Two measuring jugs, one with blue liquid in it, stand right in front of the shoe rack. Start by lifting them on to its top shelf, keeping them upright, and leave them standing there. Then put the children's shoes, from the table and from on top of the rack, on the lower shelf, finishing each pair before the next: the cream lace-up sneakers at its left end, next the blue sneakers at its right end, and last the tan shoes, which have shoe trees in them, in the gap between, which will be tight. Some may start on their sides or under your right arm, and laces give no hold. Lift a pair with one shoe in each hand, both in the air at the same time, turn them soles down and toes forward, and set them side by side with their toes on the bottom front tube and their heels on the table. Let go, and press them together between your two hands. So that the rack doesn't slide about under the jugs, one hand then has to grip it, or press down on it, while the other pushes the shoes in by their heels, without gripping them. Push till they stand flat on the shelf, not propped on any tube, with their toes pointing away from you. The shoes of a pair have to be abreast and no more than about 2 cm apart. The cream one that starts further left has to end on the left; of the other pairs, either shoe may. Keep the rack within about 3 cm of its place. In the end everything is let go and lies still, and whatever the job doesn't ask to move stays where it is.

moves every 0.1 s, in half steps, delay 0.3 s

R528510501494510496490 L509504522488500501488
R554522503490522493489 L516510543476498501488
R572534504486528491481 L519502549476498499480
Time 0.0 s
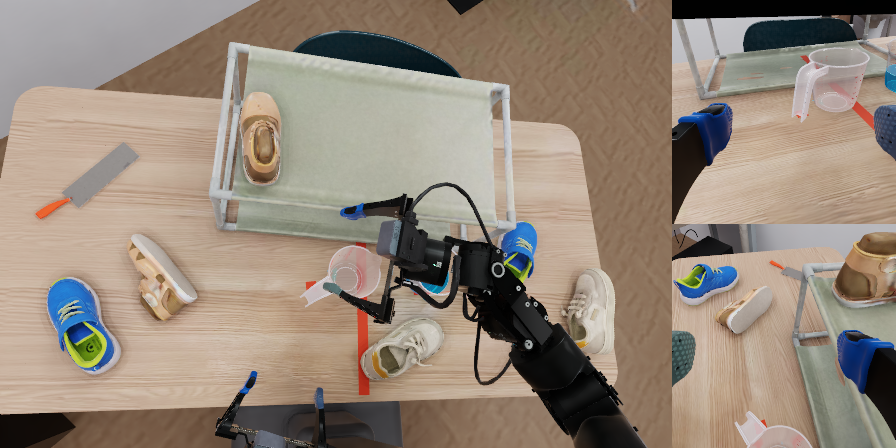C572 R525651286409536522522496597095e606645237 L513687242524496597597505476096e510639178

R576542500485526489487e556484463 L520502543476498499486
R562536497486522491493e550482473 L512500533482498499493e492494494
R564536497488522491488 L514498533482498497488e486494495
R564540495486522491488 L520504533476502499489
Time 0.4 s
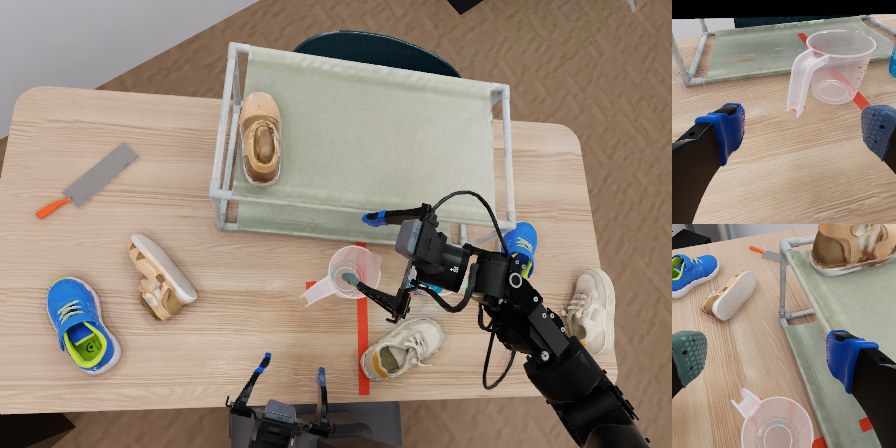C572 R534654287415541532536500593077e611645233 L517689250525512596597503474076e511638176

R562538497486520491493 L516500533482502499494
R560540497486520491489 L516498535482500499490
R564544497486524491490 L520500537478500499490
R560542497486522491494 L522490539484500497494e483508511
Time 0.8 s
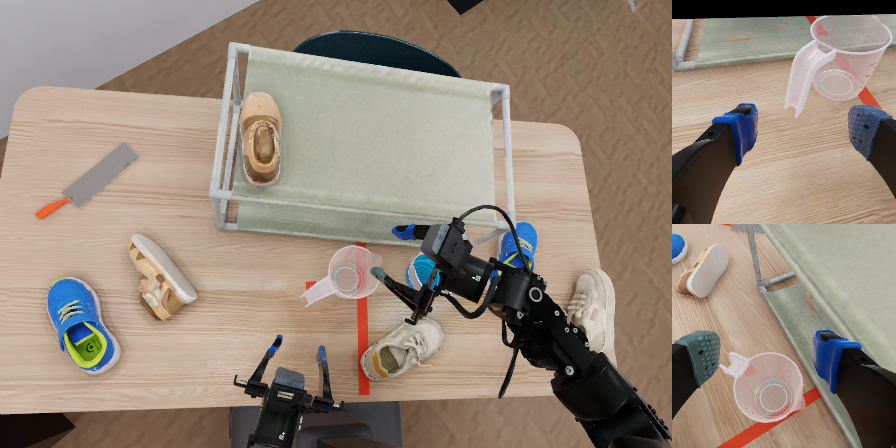C572 R546660288423548542550505587062e619642227 L519690257523526594597500476062e511638176

R558544495486520491492 L522490537484502497492e475510515
R562546495486522491492 L522496535480506499493
R560546495486522491500 L514492539484504499500
R564546493486522491495 L516490541484502499495
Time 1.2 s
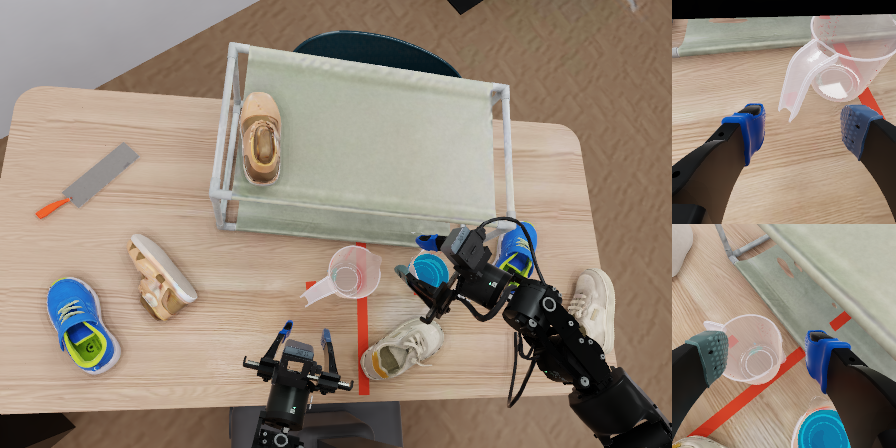C572 R558668288433556549564509577049e623639222 L523691263523543587597495477049e511639178

R566546496486524491495 L516490539482502501495
R564544495486522491500 L518488539484502499500e482518533
R562542493488522491500 L516488541484502499500e476520539
R564540493488522491500 L514490537484506501500
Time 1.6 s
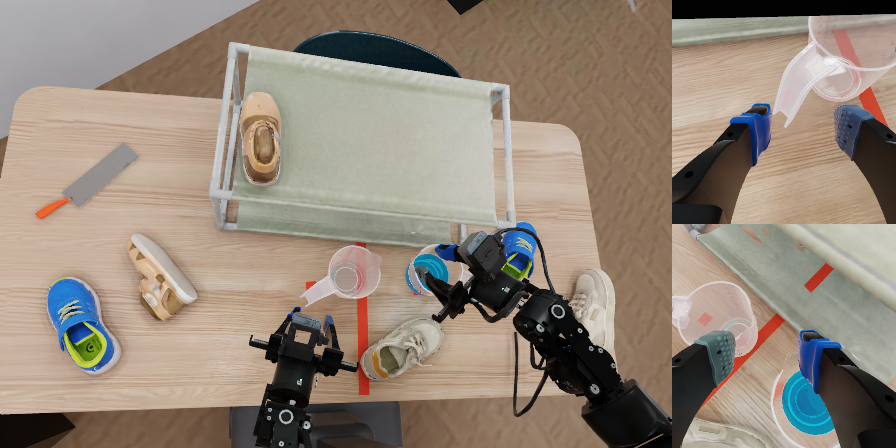C572 R569675288443563553574511566042e626637218 L524692269523555580597495476043e509642181

R561538491488520493500 L512486539486504501500
R540524494492514496500 L509488526492502500500
R532520496494512496500 L509488524494502500500e486510529
R530518496494510496500 L509494521492502500500e482510529
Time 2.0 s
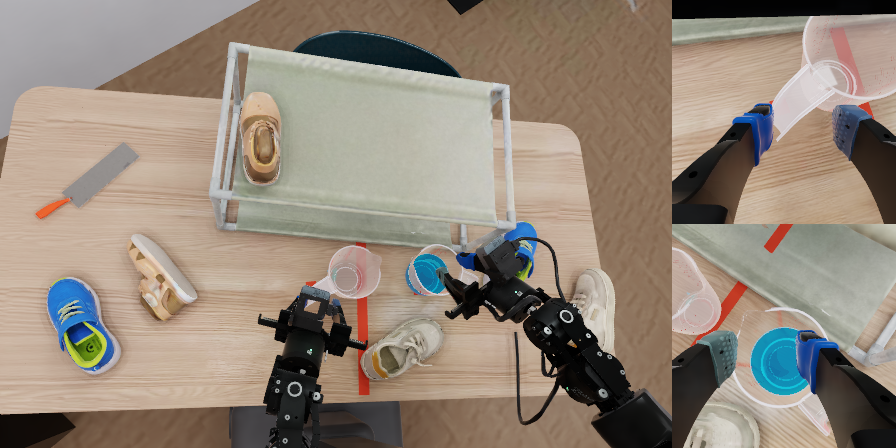C572 R580682288455569556584511554040e628636215 L526692275523566571597492477041e507645188

R532518496494510496500 L509492522492504502500
R528516495494510498500 L503492518494502502500
R524514495496508498500 L505492514496502500500
R520512495496506498500 L505496512496502500500
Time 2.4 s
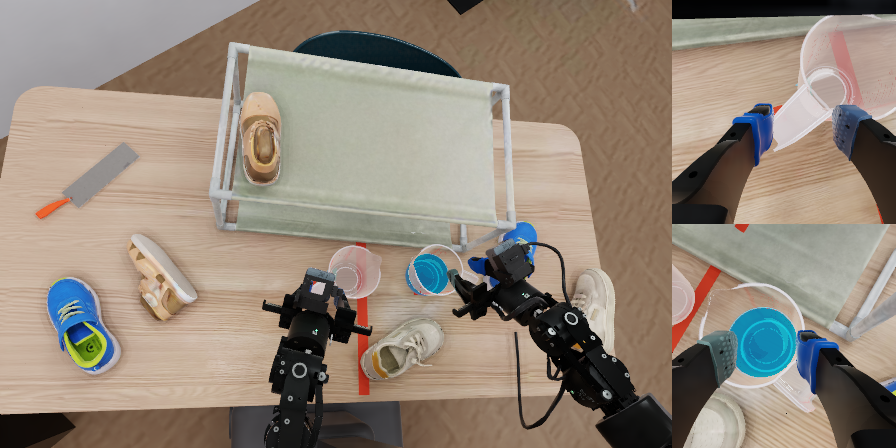C572 R587686287462573557588511546040e628635214 L528690279523572566597491477041e506648193

R518510497496506498500 L505496512496502500500
R518510497496506498500 L507496512496502498500e487502519
R518510497498506498500 L505498510496502498500e485502519
R514508497 L504498506496504502500
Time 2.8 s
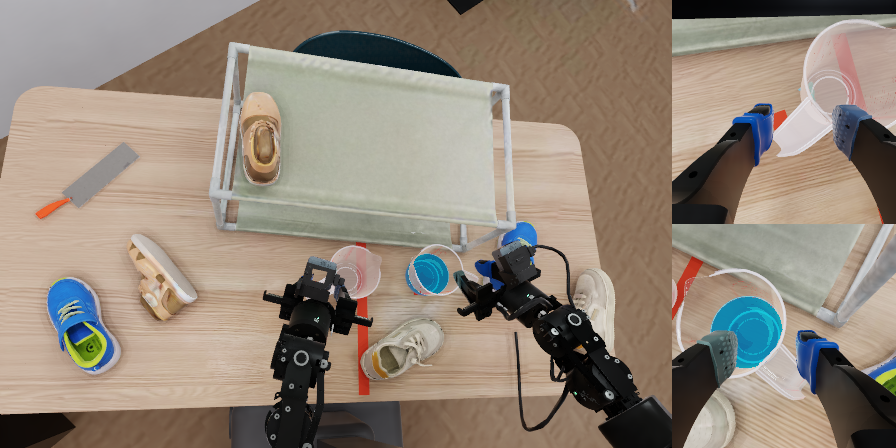C572 R590688287465575557590511542040e629634213 L528690281522574563597491476041e506649197

R508506496 L500498504
R506502498
R504502498
R504502498
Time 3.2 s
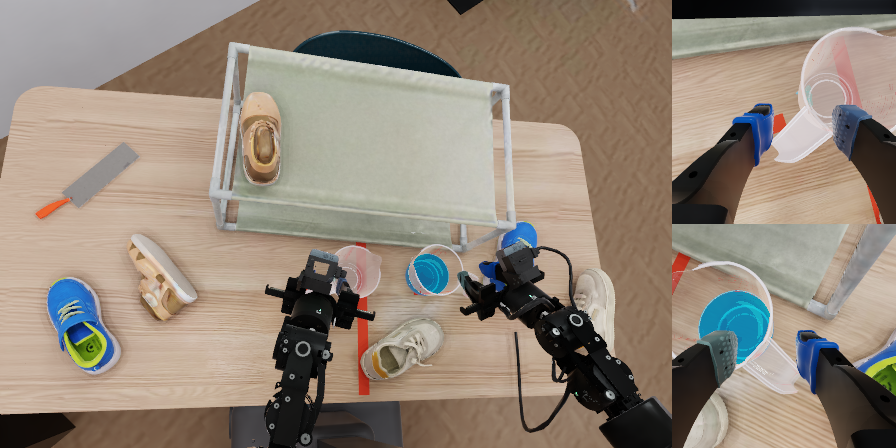C572 R592689287467576557591510539040e629634213 L528689283523576561597490476041e504649199

hold
hold
hold
hold
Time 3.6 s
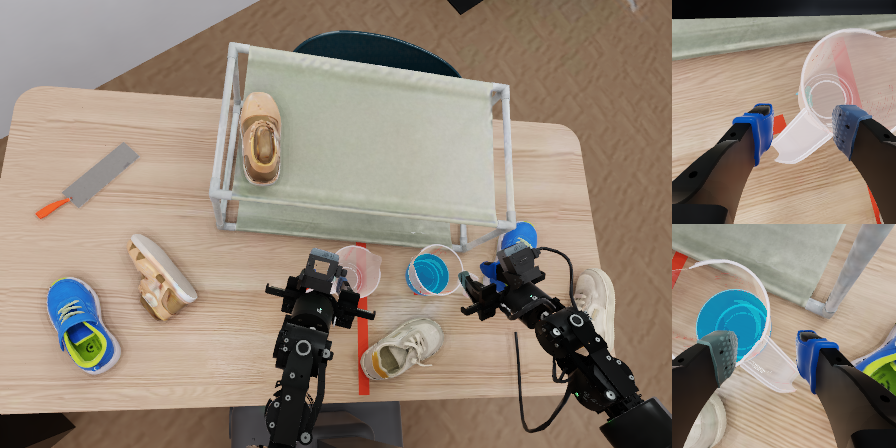C572 R593689287468576557592510539040e629634213 L528689283523576561597490476041e504649200

hold
R491516510 L505518510
R485534519 L511534521
R473540527 L515542527
R470536532 L516538531
R474528529 L514530529
R477520527 L513522525
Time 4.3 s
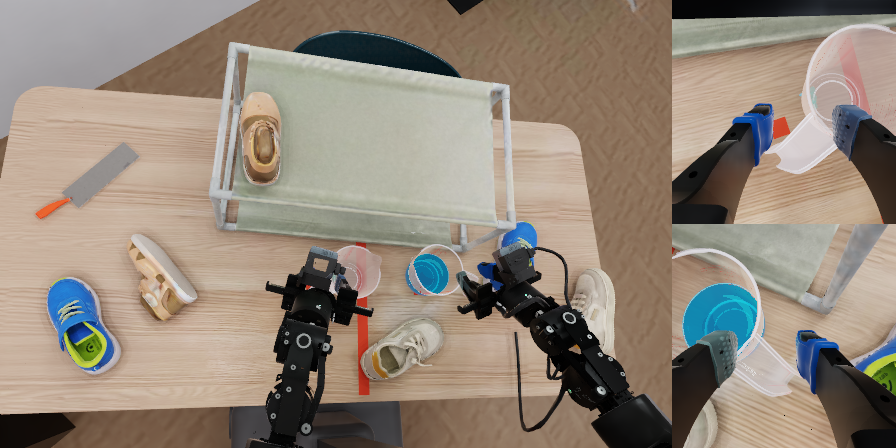C572 R593694288469577556592509538040e626637214 L529694285522577560597491476041e505650202

R483508517500500502460 L509508515502500498460e493500518
R487500511500500502460 L506502506502500498460e489500509
R492496506502498500475 L500500502502502500474
R494498504502498500495 L496500502500500502495
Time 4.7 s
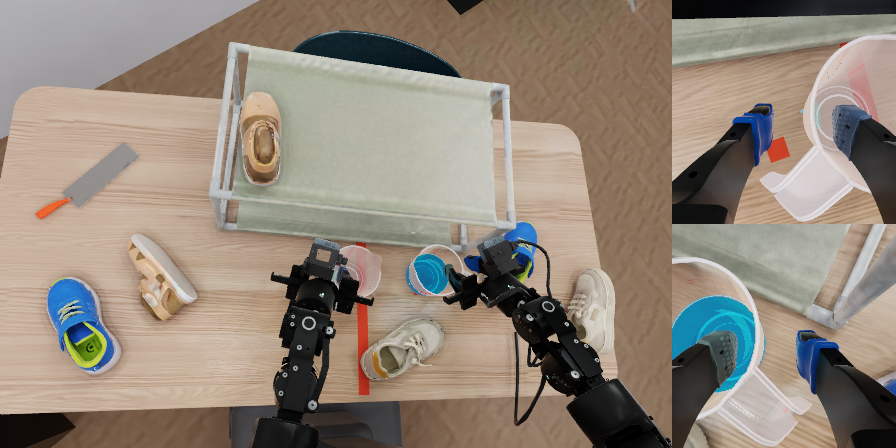C572 R590700292469576556592510537026e622641218 L532700289523576560596489476027e506651208

R494498502
R494500502
R494500502
R496482500 L500482500
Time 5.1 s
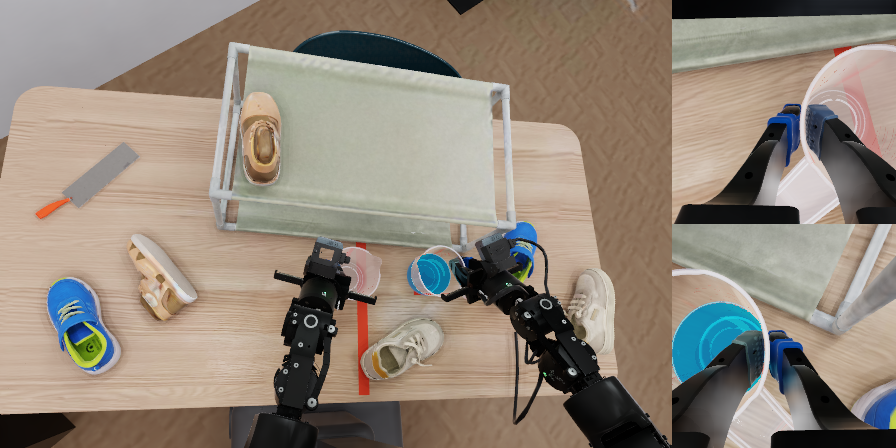C572 R590700293468576557592510538005e621642219 L532700290524576561596490475006e506651208

R496464496 L500464500
R500430492 L500432500
R507410488 L500416496
R508438492 L500442498
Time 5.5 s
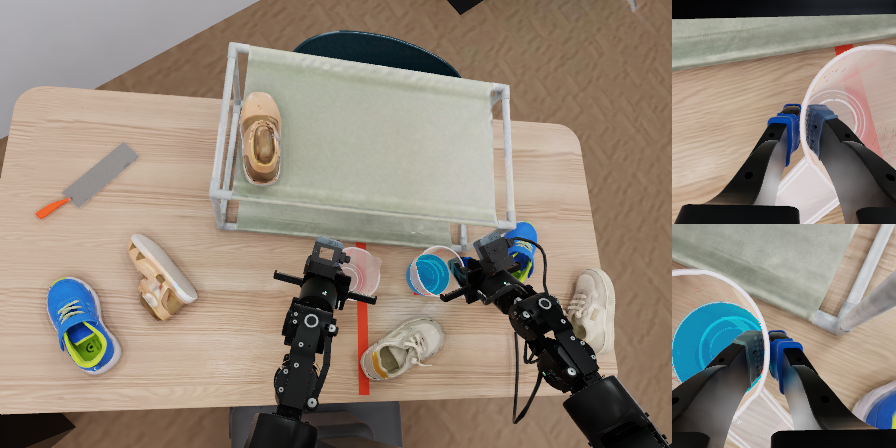C572 R588697292468577556592510539005e622640218 L532696290523576560596490475006e505651208

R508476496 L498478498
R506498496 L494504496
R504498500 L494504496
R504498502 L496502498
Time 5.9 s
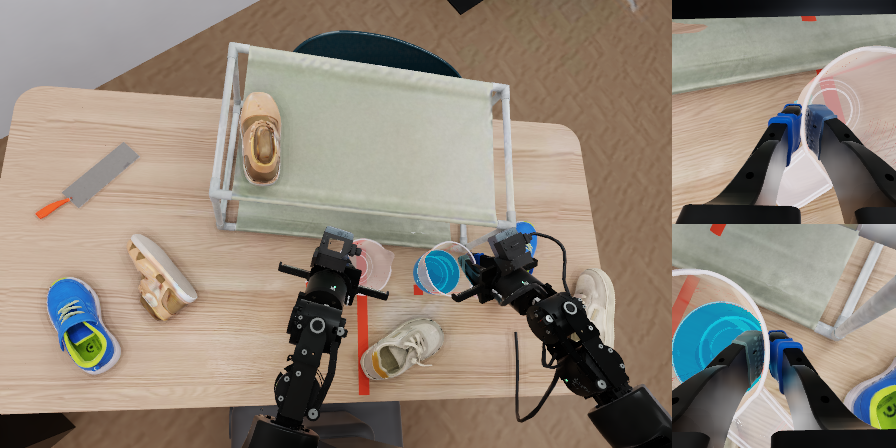C572 R588686291468576556592510539005e626637216 L533685290524576561596490474005e504650208

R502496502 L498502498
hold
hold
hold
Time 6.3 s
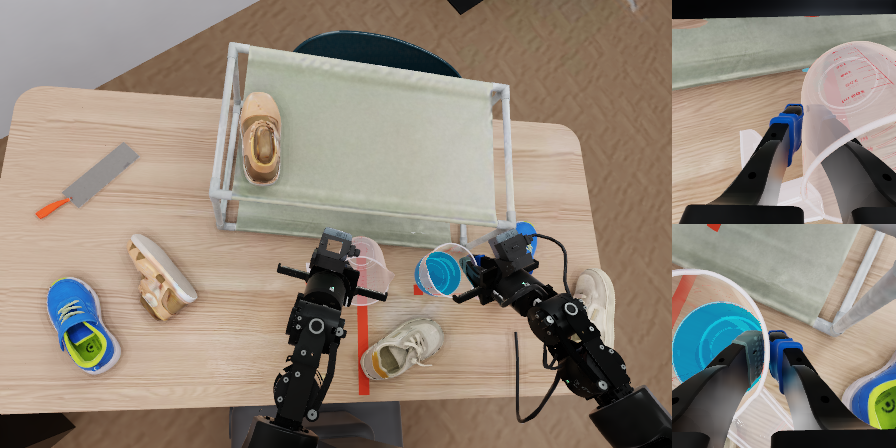C572 R589687291468576556592510539005e627637216 L532686290524576561596490475004e504650208

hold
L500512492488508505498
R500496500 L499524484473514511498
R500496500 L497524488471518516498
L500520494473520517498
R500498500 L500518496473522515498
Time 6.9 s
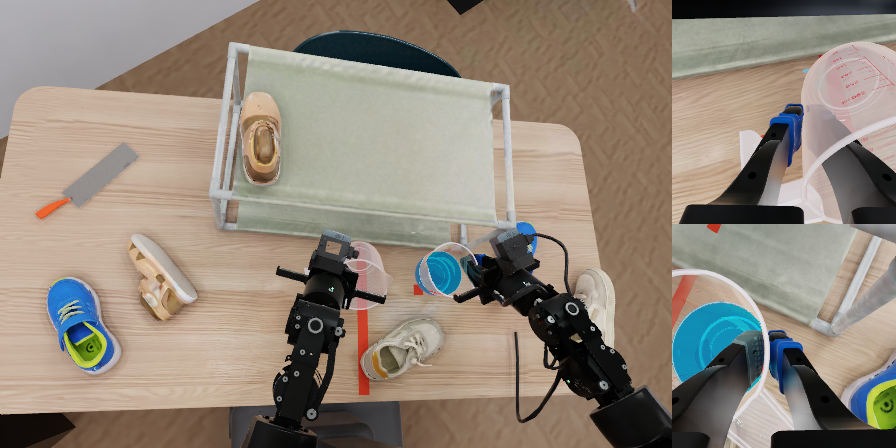C572 R589686291468576556592510539005e627636216 L532688287523581554596490474004e504650209

L500518496473522515498
L500518496475522517498
L500518496475522517498
R500498500 L500516498475524515498
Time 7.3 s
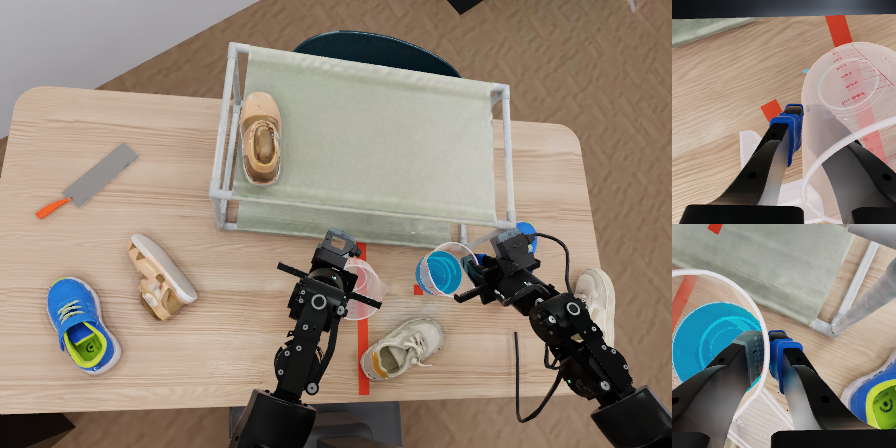C572 R589686291468576556592510539005e627636216 L531694284520593532593493463004e503650216

L504514498477524513498e497486556
R498496500 L506512500479526513498e495482556
L500512502479530515498
L494508506483532515498
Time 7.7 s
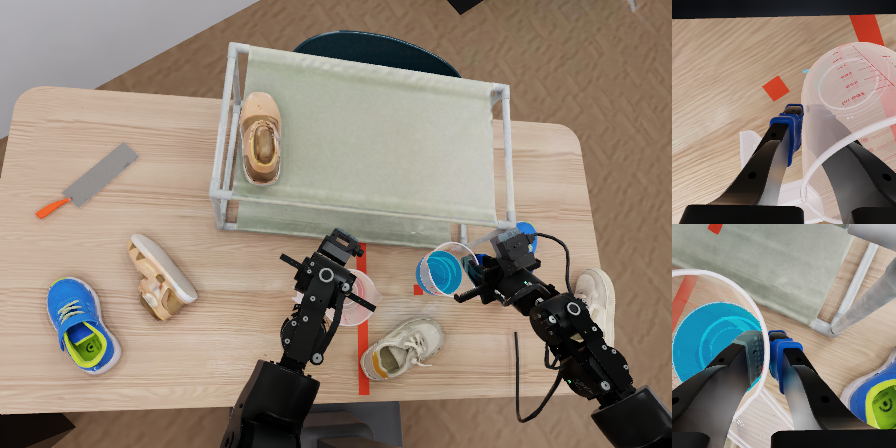C572 R589685291468576556592510539005e627636216 L531699281513599510586494450004e503649225

R500498500 L500504508485532513498
L509498511490536507498
L509494515496538506498e498476544
L507490516500538504498e488474539
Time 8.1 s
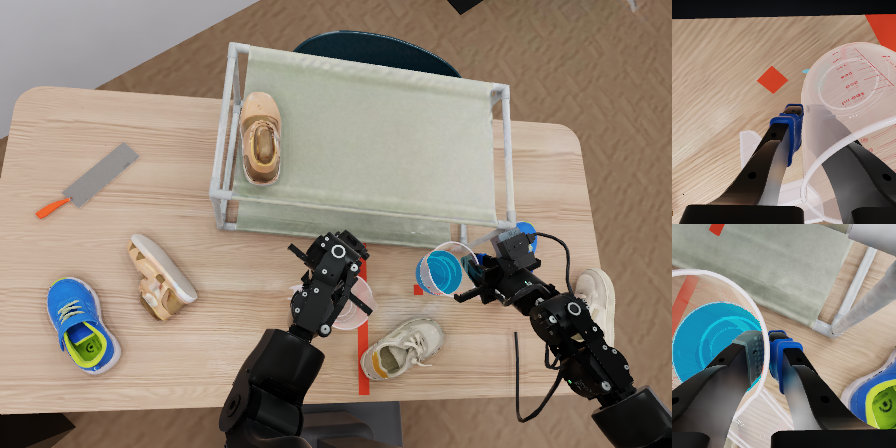C572 R589685291468576556592510539005e627636216 L530703279503600492573493433004e504646235

R500498500 L499488520502540504498
L493492524504538504498
L499496520502538502498
L501514514502526502498e501480528
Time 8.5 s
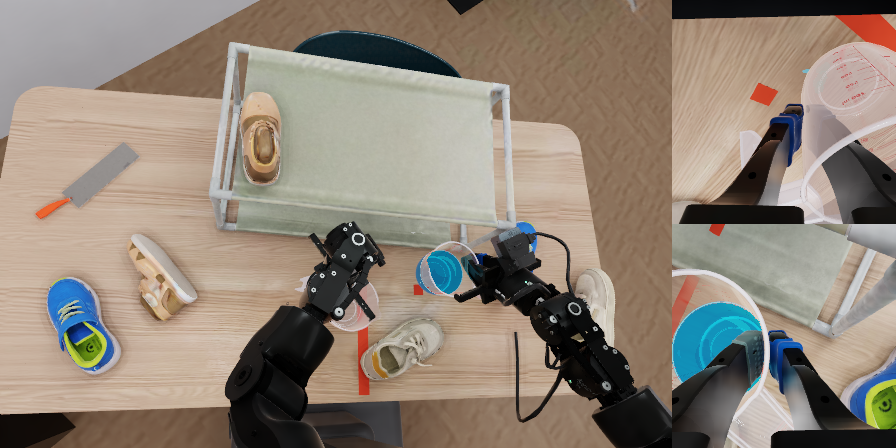C572 R589685291468576557592510539005e627636216 L533702280499599488555491417004e504643241

R500498500 L501528510502514502498e503480526
L496530508502506504498
L494524508
L504512506502502500526
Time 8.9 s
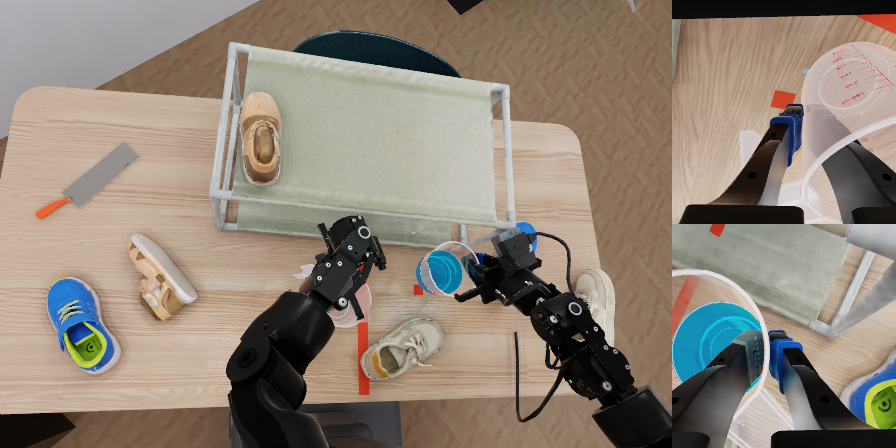C572 R589685291468576556592510539005e627636216 L533705282497599489536491407004e505640245

L504502504500504500526
R500498502 L502478502500502502519e483486513
L502456502e469480514
L497440512
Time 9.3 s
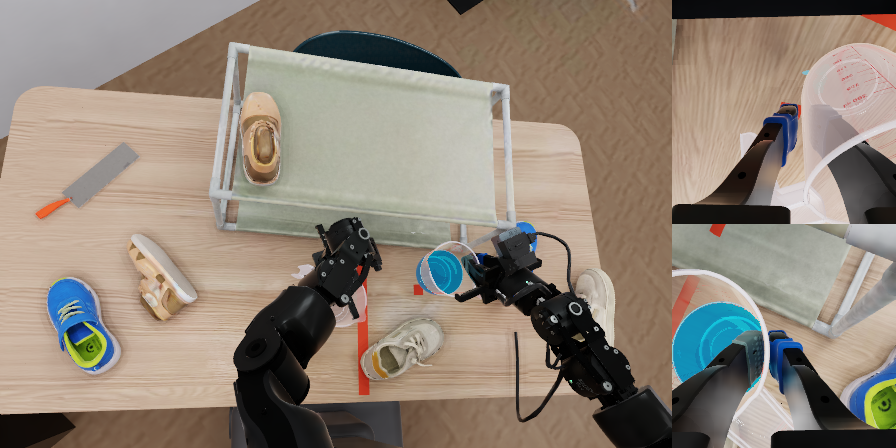C572 R589684291468576557592510539005e627636216 L532708282495599489536492407018e505638247

R500498500 L489440511
L492444508508492496500
R500498500 L496446508513482491500e448478499
R498498500 L490466503515472487500e444480491
